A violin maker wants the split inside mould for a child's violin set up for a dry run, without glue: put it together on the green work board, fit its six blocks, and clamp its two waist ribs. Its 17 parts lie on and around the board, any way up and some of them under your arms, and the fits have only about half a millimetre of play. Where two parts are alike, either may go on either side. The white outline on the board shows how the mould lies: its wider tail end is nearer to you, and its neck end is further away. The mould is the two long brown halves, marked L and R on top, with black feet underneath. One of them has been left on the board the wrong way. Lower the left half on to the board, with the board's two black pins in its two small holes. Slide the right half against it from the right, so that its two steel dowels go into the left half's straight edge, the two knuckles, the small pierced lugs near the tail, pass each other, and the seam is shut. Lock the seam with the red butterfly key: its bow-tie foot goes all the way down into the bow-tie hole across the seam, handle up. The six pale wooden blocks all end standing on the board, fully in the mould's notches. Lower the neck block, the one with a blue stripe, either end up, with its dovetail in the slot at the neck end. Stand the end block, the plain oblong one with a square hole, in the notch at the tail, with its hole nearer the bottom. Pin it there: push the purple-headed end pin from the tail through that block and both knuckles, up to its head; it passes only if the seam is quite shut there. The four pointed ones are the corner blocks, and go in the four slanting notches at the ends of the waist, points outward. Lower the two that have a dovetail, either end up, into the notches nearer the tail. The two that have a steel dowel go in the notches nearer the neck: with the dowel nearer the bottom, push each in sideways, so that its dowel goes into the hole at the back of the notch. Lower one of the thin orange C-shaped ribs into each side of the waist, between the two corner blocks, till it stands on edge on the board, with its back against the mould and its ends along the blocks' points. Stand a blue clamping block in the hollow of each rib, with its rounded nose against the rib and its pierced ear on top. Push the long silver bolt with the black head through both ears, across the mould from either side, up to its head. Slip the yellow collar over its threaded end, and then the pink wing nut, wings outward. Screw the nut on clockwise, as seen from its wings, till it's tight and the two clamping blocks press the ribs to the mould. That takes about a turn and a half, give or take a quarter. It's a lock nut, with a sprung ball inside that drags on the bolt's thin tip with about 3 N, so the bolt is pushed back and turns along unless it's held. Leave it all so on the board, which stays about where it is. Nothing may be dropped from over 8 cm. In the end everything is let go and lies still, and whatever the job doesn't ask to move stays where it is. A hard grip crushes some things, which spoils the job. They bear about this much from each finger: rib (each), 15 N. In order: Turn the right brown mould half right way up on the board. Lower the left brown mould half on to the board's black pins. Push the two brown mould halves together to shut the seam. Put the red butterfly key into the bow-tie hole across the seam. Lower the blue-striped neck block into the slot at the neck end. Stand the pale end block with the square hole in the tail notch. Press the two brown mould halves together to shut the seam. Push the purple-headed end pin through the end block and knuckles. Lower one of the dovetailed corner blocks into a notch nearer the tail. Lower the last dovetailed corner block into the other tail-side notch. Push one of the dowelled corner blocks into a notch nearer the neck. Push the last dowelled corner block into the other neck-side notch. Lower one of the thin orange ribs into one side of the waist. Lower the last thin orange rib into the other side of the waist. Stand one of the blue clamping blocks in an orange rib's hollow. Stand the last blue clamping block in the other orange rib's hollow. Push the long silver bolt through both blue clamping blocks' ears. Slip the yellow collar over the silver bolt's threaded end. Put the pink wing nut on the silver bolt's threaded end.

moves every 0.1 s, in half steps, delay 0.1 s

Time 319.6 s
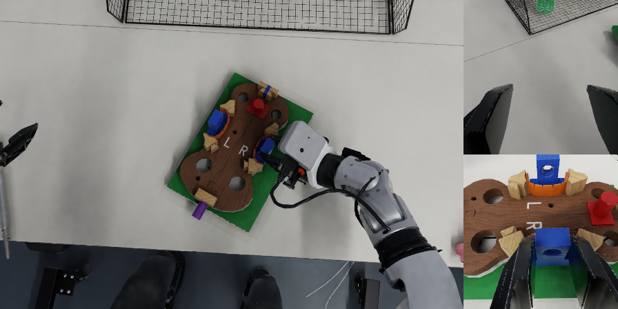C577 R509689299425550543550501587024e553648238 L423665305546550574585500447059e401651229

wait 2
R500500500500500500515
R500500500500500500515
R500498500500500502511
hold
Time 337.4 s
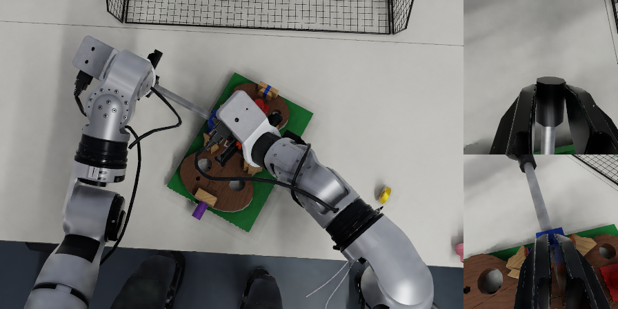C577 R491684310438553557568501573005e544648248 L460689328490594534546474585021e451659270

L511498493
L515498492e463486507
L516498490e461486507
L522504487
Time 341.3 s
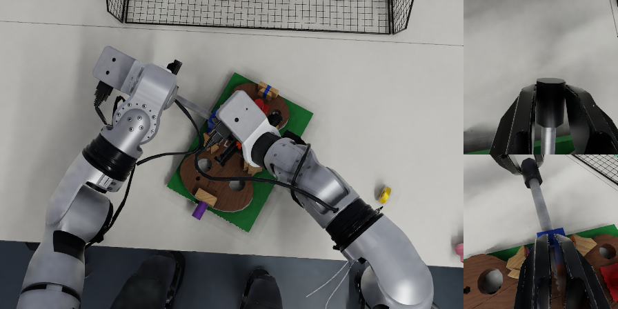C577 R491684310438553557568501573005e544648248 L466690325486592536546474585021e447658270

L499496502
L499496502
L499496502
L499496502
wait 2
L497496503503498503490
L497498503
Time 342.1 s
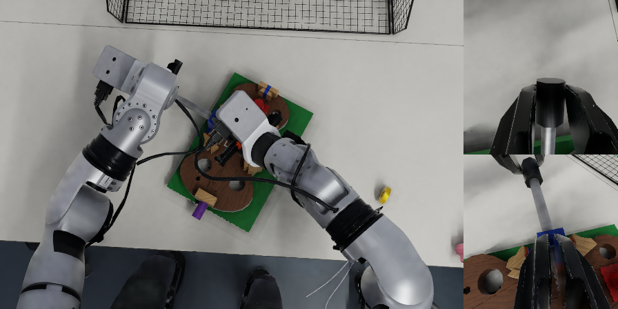C577 R491684310438553557568501573005e544648248 L466689325486592536547474584021e447658270

L496498501
L496500501
hold
hold
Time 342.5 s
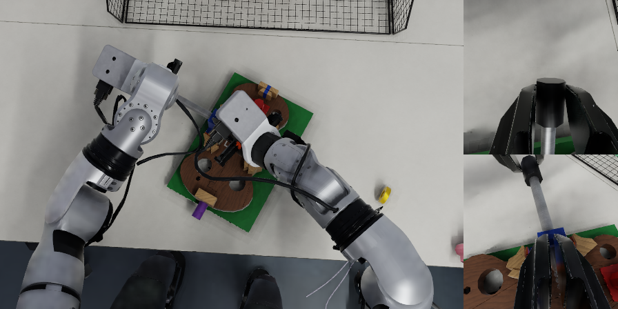C577 R491684310438553557568501573005e544648248 L466689325485592537547474584021e447657271

hold
L496500499499498504490
L494502501502496508490
L494502501502498508490
L496502501
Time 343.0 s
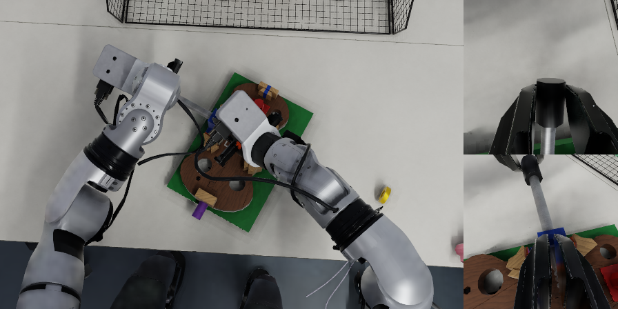C577 R491684310438553557568501573005e544648248 L466689325483591538546474585022e447657271

L496500501
hold
hold
hold
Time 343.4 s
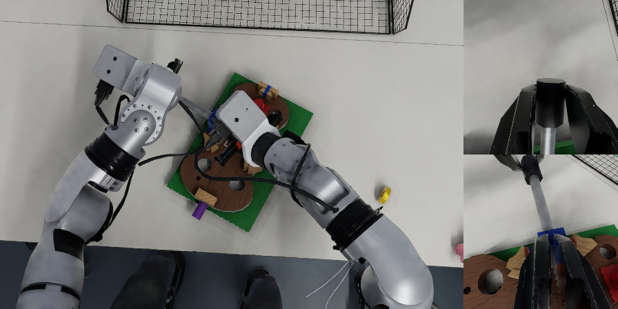C577 R491684310438553557568501573005e544648248 L465689326481591538546474585022e447657271

hold
L495502497499498502490
L492502500499496504490
L492502500499496504490
L494502499
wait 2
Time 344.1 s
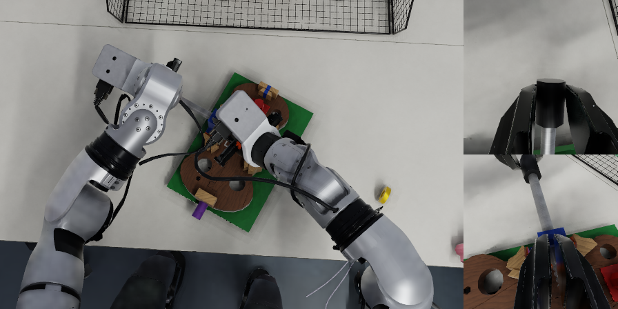C577 R491684310438553557568501573005e544648248 L465689326479590538546475585022e447656271

hold
L498500499500498502490
L495500497503498503490
L493500497
L494498499
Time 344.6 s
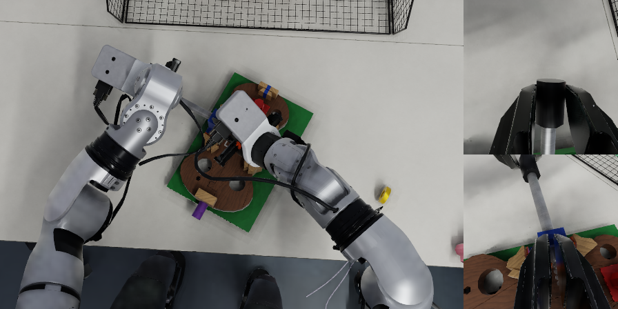C577 R491684310437553557568501573005e544648248 L464689326478590538545474586022e447656271

L505500495
L511504495
L513504495
L513504495
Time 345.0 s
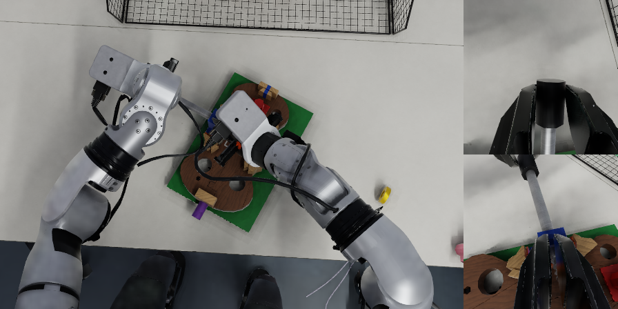C577 R491684310437553557568501573005e544648248 L463689326476589539544474586022e446656271

L512502497
L512500497
L512500497
L512500497
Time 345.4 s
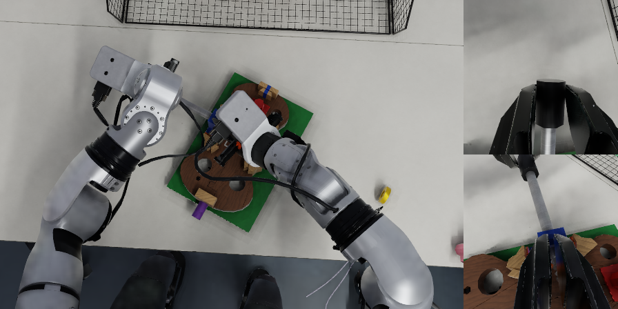C577 R491684310437553557568501573005e544648248 L463689326476589539544475586022e447656271

L510500498
L506500499
hold
hold
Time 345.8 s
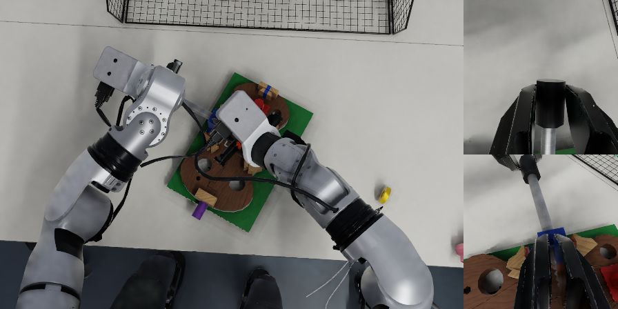C577 R491684310437553557568501573005e545648247 L464689325477589539545475586022e447657271

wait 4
R511484493 L500498500513500495490
R520468487 L500498500524500488490
R542470478 L498496500533498484490
R552468476505500505500 L496496501533498484490
R552464478510500508500 L496496501533498484490e486552464
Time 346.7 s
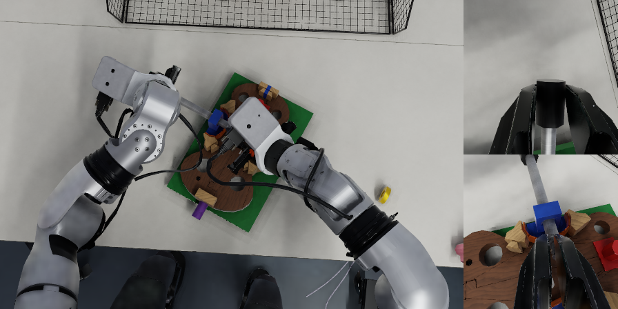C577 R499685305440559555569502573005e549645243 L465689325485584552543458580022e443662267

R543464482510498508500 L497496503530498487490e493550463
R526464490512498507500 L491492504524496490490
R521470495512498506500 L487492505523496493490
R518474498512500506500 L492494502522498491490
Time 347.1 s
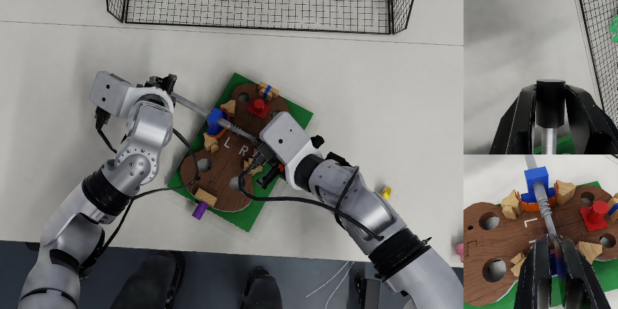C577 R507685299439558554568504573005e554644237 L466689325491576564538443573021e441669262

R519476502512500506500 L494498501522498491490
R510474506513500503500 L494498501515498494490
R506482509511500504500 L494498501515498494490
R503488512511500502500 L496500499515498494490e500522475
